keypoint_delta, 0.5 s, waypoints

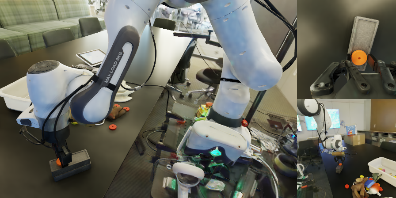R -226 531 401, 0 100 0, 68 0 -73, 42. Camera 604, 7 52 85, 99 -14 0

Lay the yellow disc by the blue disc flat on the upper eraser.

R500465511491501508509499488
